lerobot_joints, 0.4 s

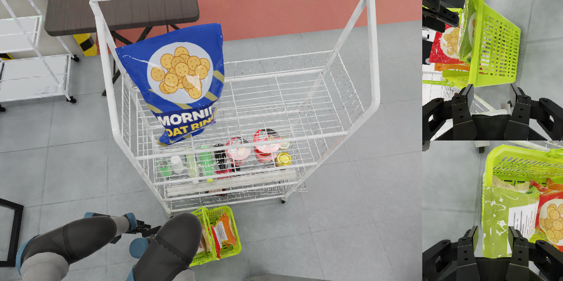R joints -131 23 58 -161 -102 42, 270 184 254, 4 -28 -96, 13 -95 28, 42. L joints -165 43 35 -130 -138 210, 374 301 200, -20 -82 -53, -15 56 -81, 50. Camera 152 1 1651, 42 -7 -91, -15 -99 1
{"right_j1.pos": -131.4, "right_j2.pos": 23.1, "right_j3.pos": 58.5, "right_j4.pos": -160.9, "right_j5.pos": -102.4, "right_j6.pos": 42.0, "right_grip.pos": 50, "left_j1.pos": -164.9, "left_j2.pos": 43.0, "left_j3.pos": 34.7, "left_j4.pos": -130.2, "left_j5.pos": -138.2, "left_j6.pos": 209.8, "left_grip.pos": 59}

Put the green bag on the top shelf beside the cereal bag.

{"right_j1.pos": -130.8, "right_j2.pos": 23.9, "right_j3.pos": 56.8, "right_j4.pos": -159.4, "right_j5.pos": -102.7, "right_j6.pos": 42.7, "right_grip.pos": 50, "left_j1.pos": -164.9, "left_j2.pos": 43.0, "left_j3.pos": 34.7, "left_j4.pos": -130.2, "left_j5.pos": -138.2, "left_j6.pos": 209.8, "left_grip.pos": 59}
